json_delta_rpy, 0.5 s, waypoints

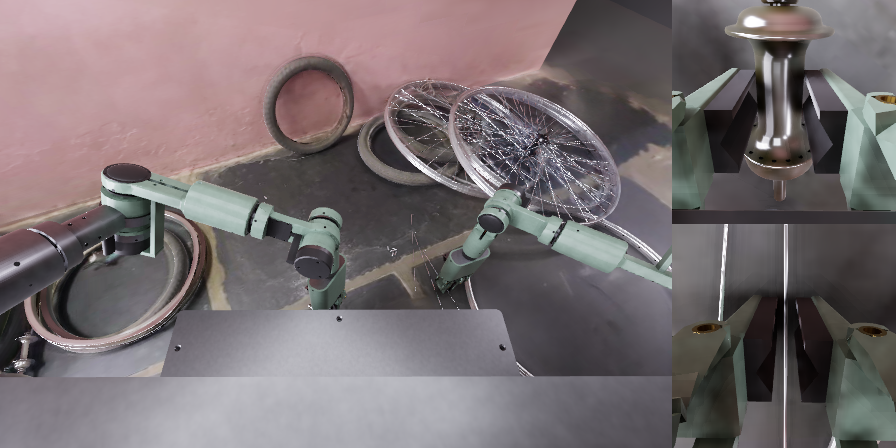R 479 -311 15, 0 0 -100, 34 -94 0, 9. L 358 22 115, -15 0 -99, 83 -54 -13, 23. Base. Camera 108 1 877, 56 1 -83, 0 -100 -1

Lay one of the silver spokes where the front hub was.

{"right": {"position": {"x": -0.2, "y": 2.6, "z": 0.4}, "rotation": {"roll": 0.2, "pitch": 0.0, "yaw": 0.0}, "grip": 0.00}, "left": {"position": {"x": 0.1, "y": -0.1, "z": 0.0}, "rotation": {"roll": -0.1, "pitch": -0.1, "yaw": -0.1}, "grip": 0.00}}
